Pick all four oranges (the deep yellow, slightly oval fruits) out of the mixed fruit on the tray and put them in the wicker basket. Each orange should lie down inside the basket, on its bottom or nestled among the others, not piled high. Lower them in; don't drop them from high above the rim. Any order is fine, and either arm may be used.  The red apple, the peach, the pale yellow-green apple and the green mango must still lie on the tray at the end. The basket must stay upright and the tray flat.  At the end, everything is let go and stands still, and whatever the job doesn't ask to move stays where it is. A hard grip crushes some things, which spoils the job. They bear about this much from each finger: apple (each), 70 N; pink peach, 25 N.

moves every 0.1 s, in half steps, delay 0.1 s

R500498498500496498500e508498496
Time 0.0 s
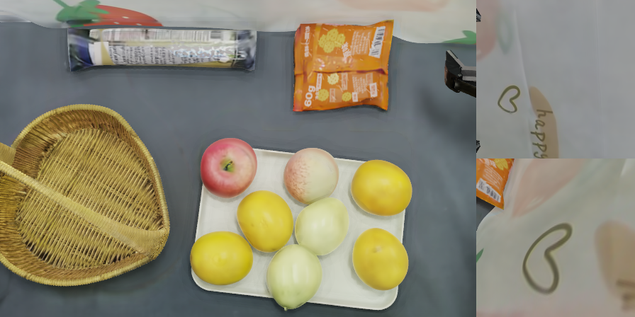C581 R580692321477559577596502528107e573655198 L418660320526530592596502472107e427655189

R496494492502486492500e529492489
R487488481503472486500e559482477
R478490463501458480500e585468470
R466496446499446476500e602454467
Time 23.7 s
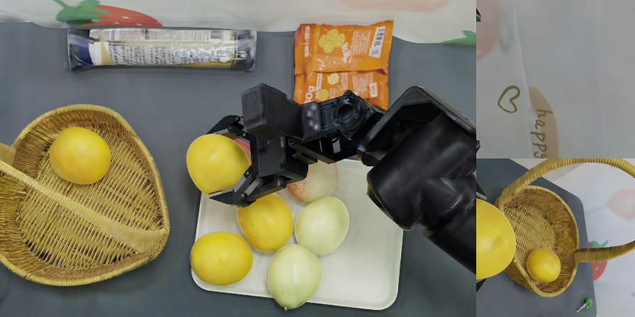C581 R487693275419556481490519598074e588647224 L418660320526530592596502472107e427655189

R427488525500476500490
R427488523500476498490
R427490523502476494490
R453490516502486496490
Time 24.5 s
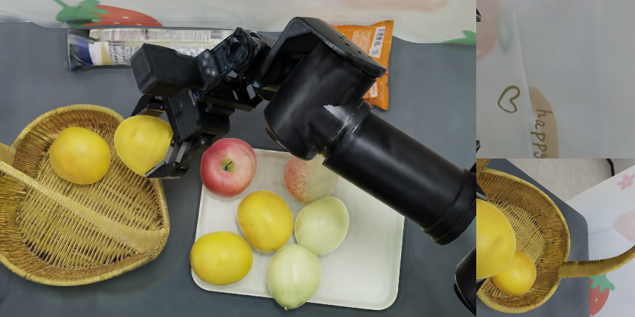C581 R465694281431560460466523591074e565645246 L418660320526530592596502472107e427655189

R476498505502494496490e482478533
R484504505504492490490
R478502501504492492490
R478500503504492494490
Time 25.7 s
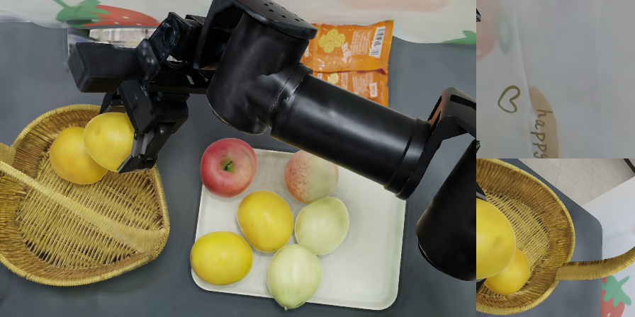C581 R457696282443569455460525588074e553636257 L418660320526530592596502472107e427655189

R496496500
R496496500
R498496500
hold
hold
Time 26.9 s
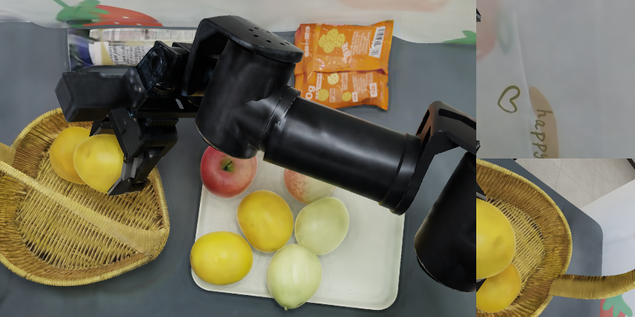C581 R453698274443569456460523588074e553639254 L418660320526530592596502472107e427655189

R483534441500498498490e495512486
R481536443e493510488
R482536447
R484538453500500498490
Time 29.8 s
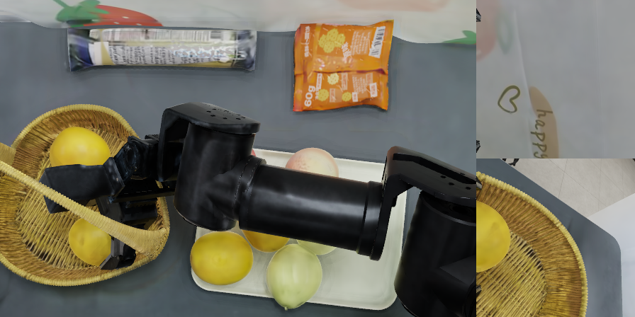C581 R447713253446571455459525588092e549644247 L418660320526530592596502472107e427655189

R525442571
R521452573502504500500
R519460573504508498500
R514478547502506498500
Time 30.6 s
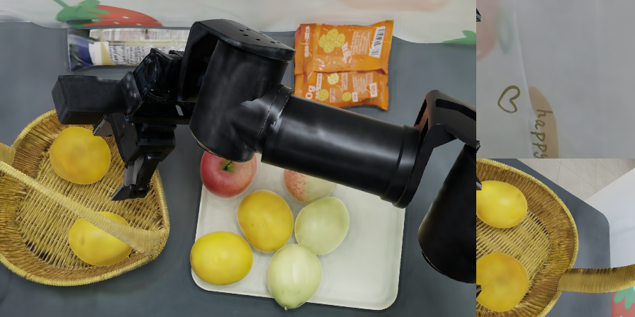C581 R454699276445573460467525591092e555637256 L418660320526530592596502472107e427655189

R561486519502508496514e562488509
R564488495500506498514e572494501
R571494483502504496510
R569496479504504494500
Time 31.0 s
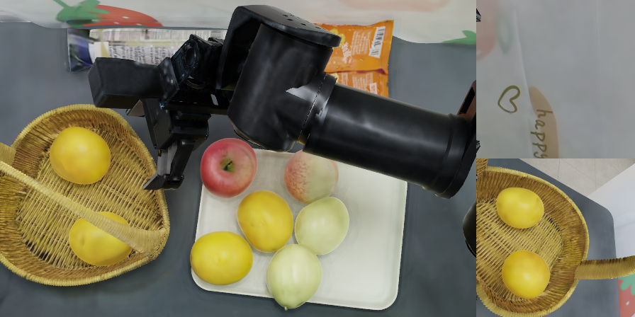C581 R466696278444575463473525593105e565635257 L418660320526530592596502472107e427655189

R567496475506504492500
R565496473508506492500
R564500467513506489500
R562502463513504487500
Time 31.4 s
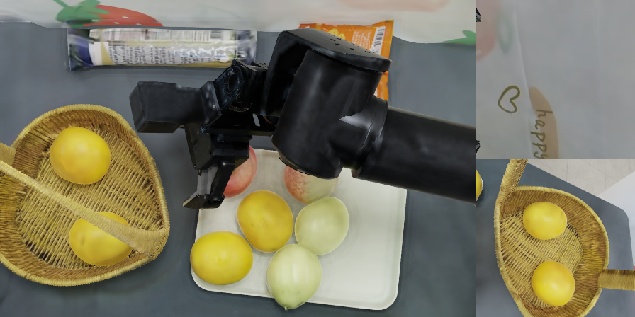C581 R479696274448580470478521595107e578635254 L418660320526530592596502472107e427655189

R552504452513502485500
R550508450515504483500
R539510440515502485500
R535512436515500485500
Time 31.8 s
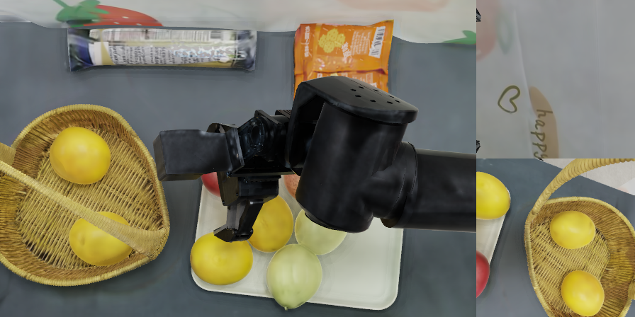C581 R490697265457588482484513598107e585635250 L418660320526530592596502472107e427655189

R527514435513498489500
R521514445508496492500
R518512455506496494500
R511506476
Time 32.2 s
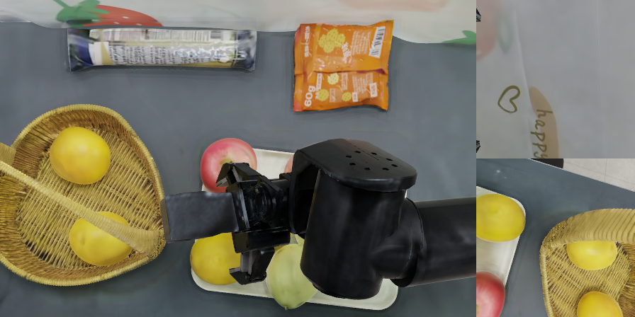C581 R495699255464593489484505599107e587638246 L418660320526530592596502472107e427655189

R511506478502498498500
R513508483
R513508479502498498500
R511506484
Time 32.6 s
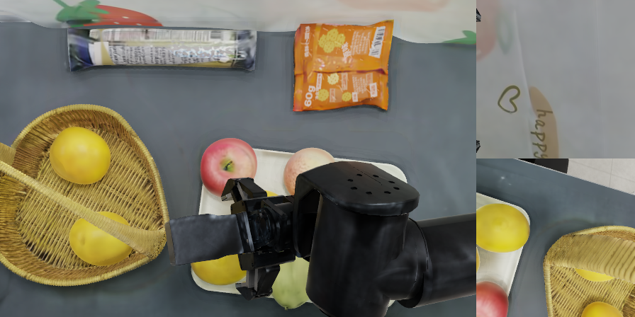C581 R497701251465593491483503599107e588638244 L418660320526530592596502472107e427655189

R511504484502498498500
R511504486
R509504484504500500500
R509506486
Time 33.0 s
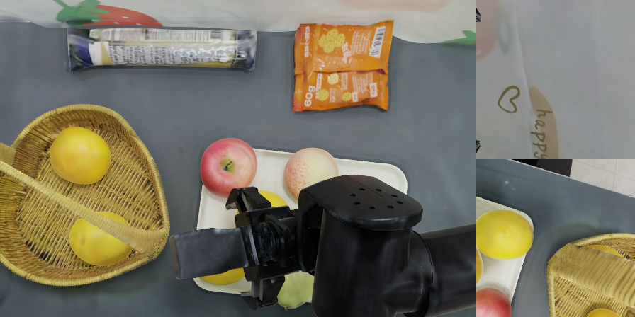C581 R498701249466594493482501598107e589639243 L418660320526530592596502472107e427655189

R509504488
R504502496
hold
hold
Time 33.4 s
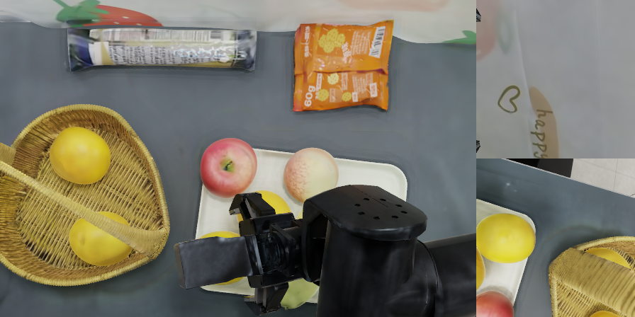C581 R499702247466594494483500598107e590639241 L418660320526530592596502472107e427655189

R492520498
R484542497
R480554493
R480554491
R482550491
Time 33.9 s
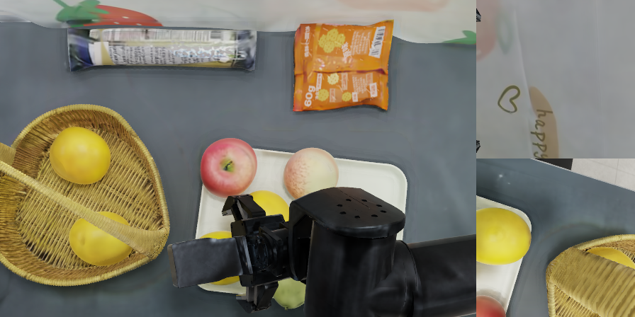C581 R496710247466594494483500598107e588641240 L418660320526530592596502472107e427655189

R486544493
R488534495500500498500
R490526496
R490522496
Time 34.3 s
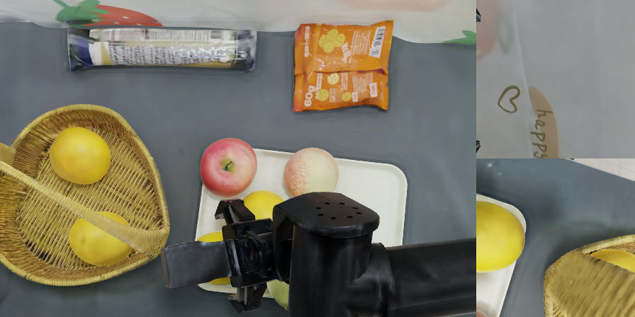C581 R494718246467594494483500599107e584644238 L418660320526530592596502472107e427655189

R494518498
R494516498
R492514498
R494514496
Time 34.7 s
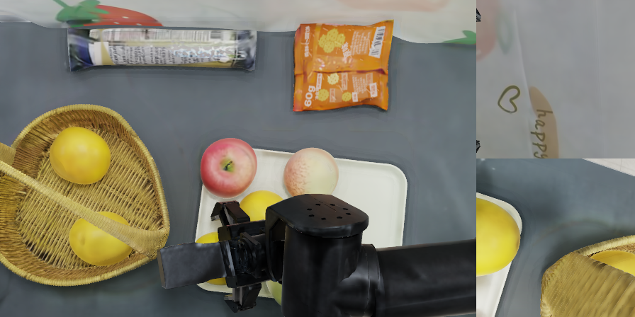C581 R492721246467594494483500599107e583645238 L418660320526530592596502472107e427655189

R496512498
R498504498500500500460
R498496498500500500460
R498496498500500500460
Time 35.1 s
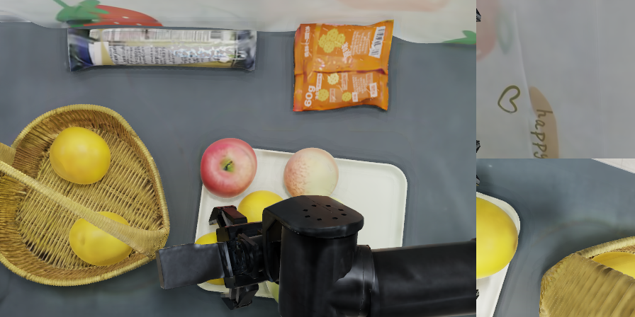C581 R492723246467594494483500599088e582645237 L418660320526530592596502472107e427655189

R496498500500500500460
R496498498500500500460
R496498498500500502460
R496498498500500502460
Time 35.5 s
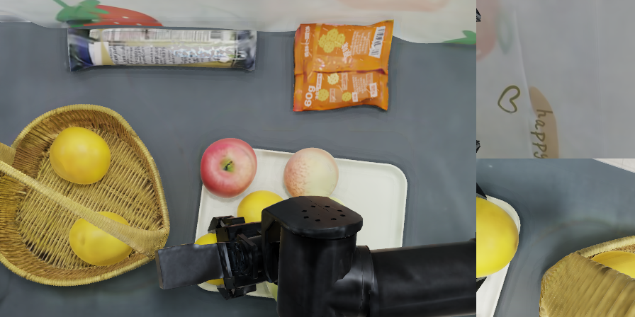C581 R492723246467594495483500599072e582645237 L418660320526530592596502472107e427655189

R500500498498500500460
hold
hold
hold
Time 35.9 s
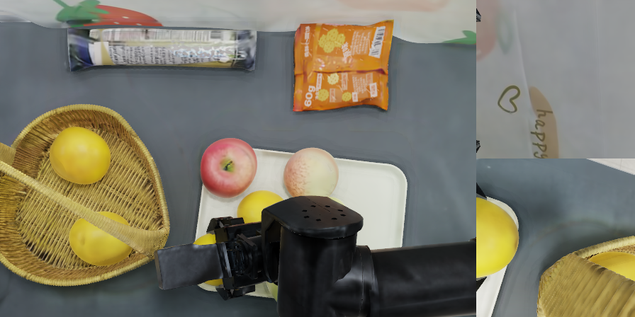C581 R491723246467594494483500599071e582645238 L418660320526530592596502472107e427655189

hold
R500464500
R500430500
R491410516502496508490
R493412528499494512490
R498434552497494512490
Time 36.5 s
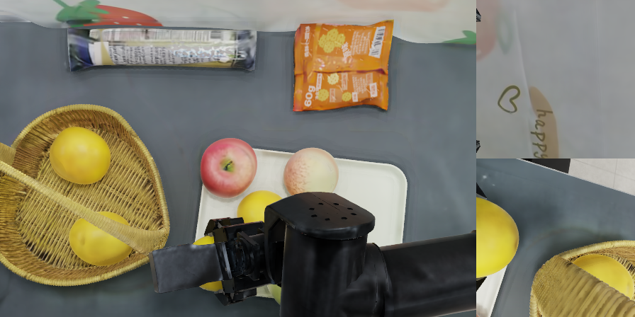C581 R491710245465593491481503598071e583643241 L418660320526530592596502472107e427655189

R495450570497494512490
R499474556502498506490
R495478558502498506490
R489474560497496512490
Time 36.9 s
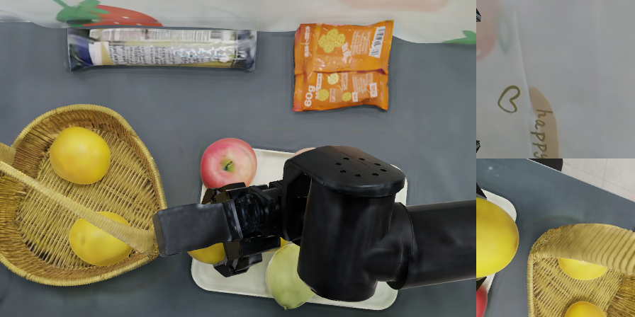C581 R490702254460591486477505597071e587637247 L418660320526530592596502472107e427655189

R482470581501498514490
R478470577499498514490
R467472569499498516490
R457472562501500518490
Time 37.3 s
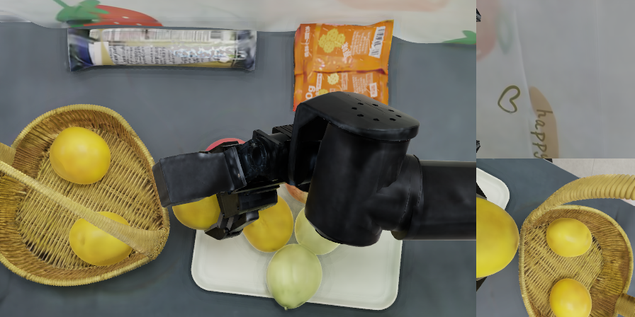C581 R486697266452586482473505596071e587634250 L418660320526530592596502472107e427655189

R450478550501500514490
R444484543502500510490
R434490533500500510490
R431494527500500508490
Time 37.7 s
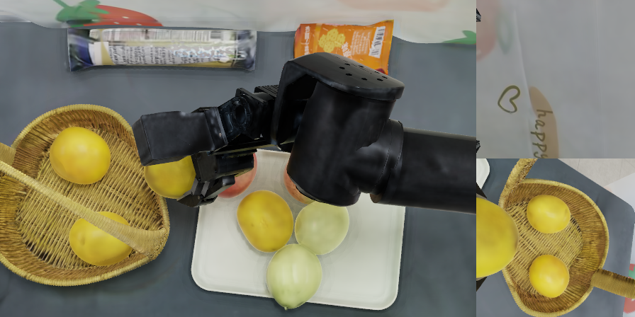C581 R476694275445581482473503596071e581634253 L418660320526530592596502472107e427655189

R457496514
R462498506500498506490
R460504506498498506490
R456502502
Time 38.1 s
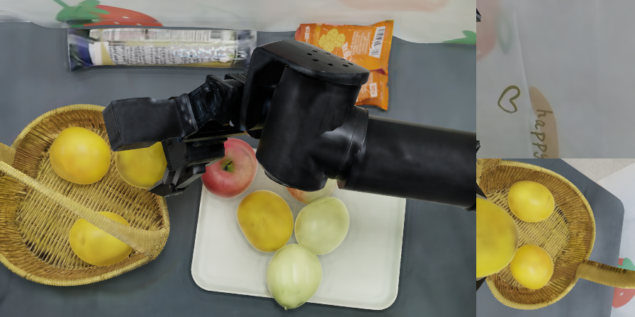C581 R467694278442579481473504596071e574635255 L418660320526530592596502472107e427655189

R472500501
R476500499498500504490
R478502499
R476500497
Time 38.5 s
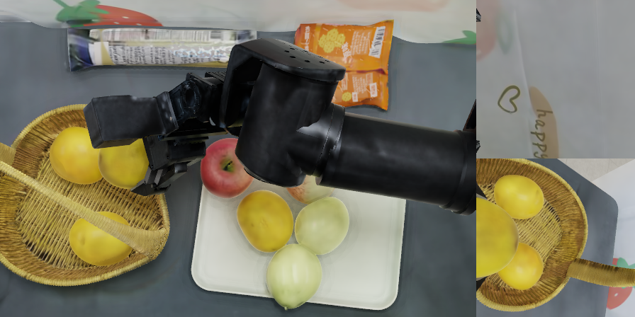C581 R462696277441578479472505596071e569636256 L418660320526530592596502472107e427655189

R478500499500500504490
R482500499
R484500499498500504490
R482498499
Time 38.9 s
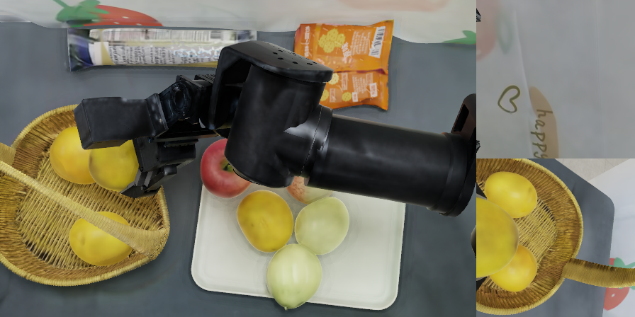C581 R459696277440577478472506596071e566637255 L418660320526530592596502472107e427655189

R484500499
R488498499
R494496500
R496496502
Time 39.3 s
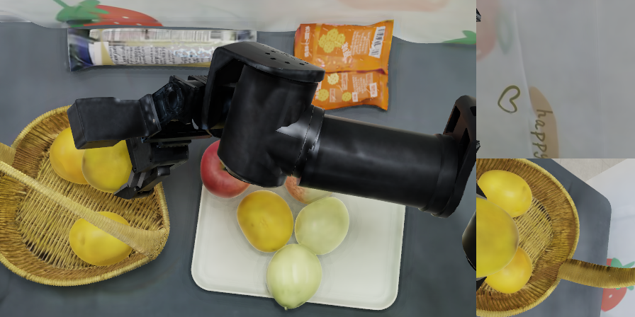C581 R457697276439576477472507596071e564638255 L418660320526530592596502472107e427655189

R496496502
R496496502
R496496502
R498496502
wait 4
R495516488502500490490
R491532474505500478490
R488542465503496478490
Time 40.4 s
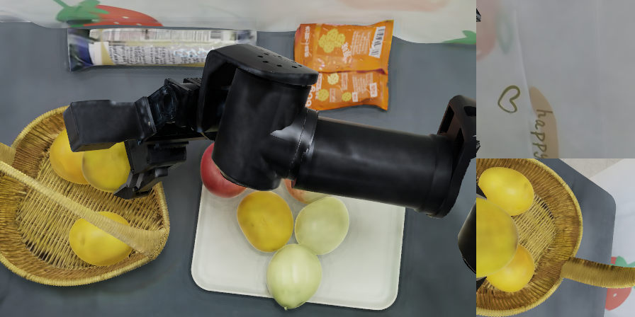C581 R456699276443579479473506596071e562638255 L418660320526530592596502472107e427655189

R489548475503498482490
R497550488503500484490
R499544488503498488490
R500538490502500490490
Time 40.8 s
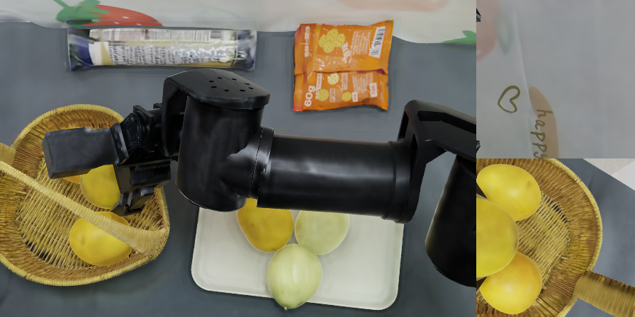C581 R454707272453586481473507596071e554638255 L418660320526530592596502472107e427655189

R500522492
R500518494500500496490
R502520496
R502522494500500496490
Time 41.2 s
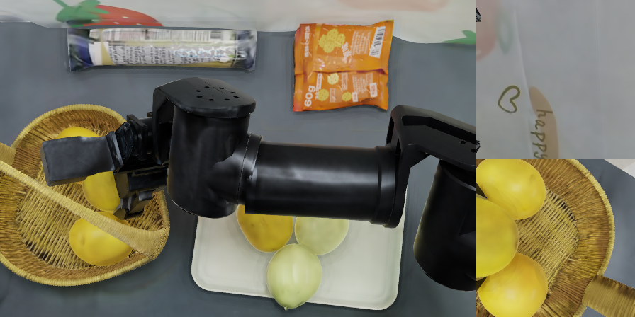C581 R454712271456588482474506596071e551638254 L418660320526530592596502472107e427655189

R502520494500500494490
R500518496
R500516496500498496490
R502516496
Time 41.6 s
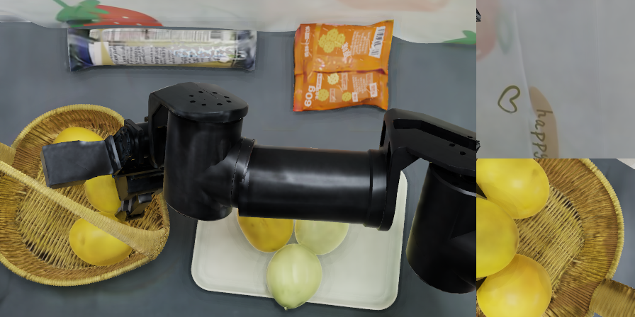C581 R454715271458589482474507596071e550639254 L418660320526530592596502472107e427655189

R502510496498500498519
R502506496498500498519
R502504496500500498517
R502504498500500498505
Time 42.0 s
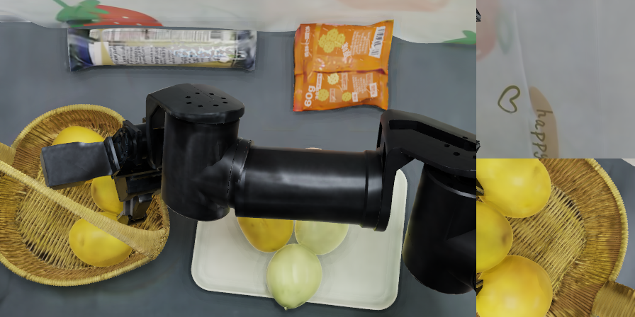C581 R454716271459589482473507596087e549639254 L418660320526530592596502472107e427655189

R504506498
R504506498
R504504498
R504502498
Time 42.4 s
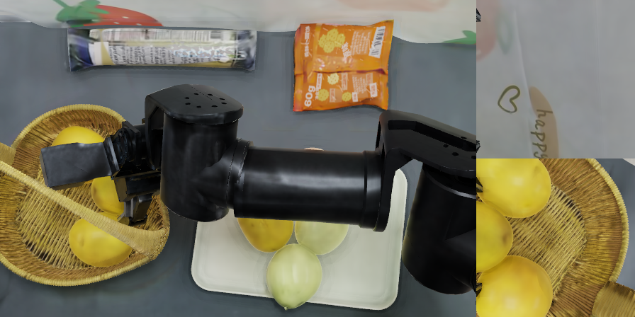C581 R454716271459589482473507596089e549639254 L418660320526530592596502472107e427655189

hold
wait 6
R500464502498502508500
R500426506495502516500
R505410522495502520500
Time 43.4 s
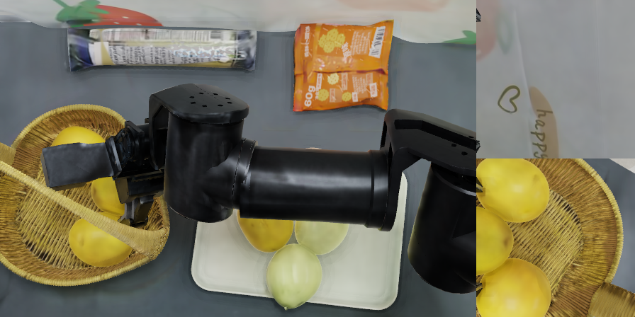C581 R454712270456588481473508596089e551638254 L418660320526530592596502472107e427655189

R511410533495502522500
R528422539492512508500
R542434542488522491500
R551452532489524485500
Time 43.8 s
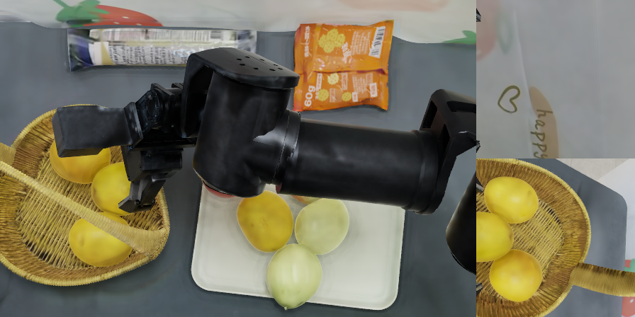C581 R459696275449583478479512597089e560636257 L418660320526530592596502472107e427655189

R559470523489524483500
R566488509491518484500
R564496501493514484500
R566506493495508484517
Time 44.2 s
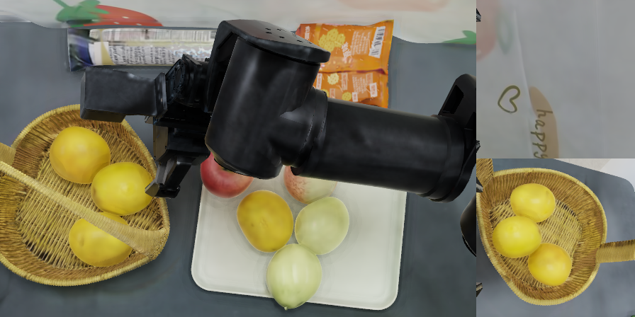C581 R472692278457588478495522597089e564634258 L418660320526530592596502472107e427655189

R563510489497504488517
R565514483499502488512
R565518479499502488500
R563522477503504488500
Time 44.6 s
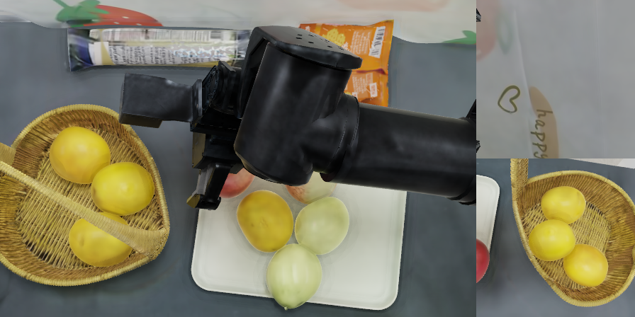C581 R485694275465591478501524597107e571634257 L418660320526530592596502472107e427655189

R561522477505506488500e541500486
R559522471505508488500e537508478
R561522477509512486500
R533512481504508494500
